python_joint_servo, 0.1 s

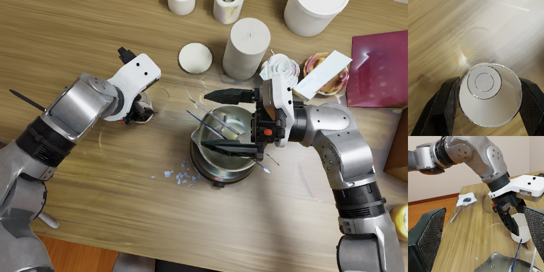R joints -60 -34 31 23 54 23 70, 301 25 217, -12 99 -5, 96 11 -25, 72. L joints -63 50 -41 14 -43 71 -27, 354 154 61, 32 -26 -91, -60 -80 2, 49. Camera 155 35 705, 24 -1 -97, 19 -98 6
right.servo_j([-1.040, -0.596, 0.537, 0.409, 0.944, 0.408, 1.224])
right.gripper.move(0.072)
left.servo_j([-1.099, 0.880, -0.718, 0.249, -0.756, 1.247, -0.463])
left.gripper.move(0.049)

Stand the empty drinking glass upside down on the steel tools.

left.servo_j([-1.001, 0.959, -0.594, 0.236, -0.848, 1.139, -0.550])
left.gripper.move(0.005)
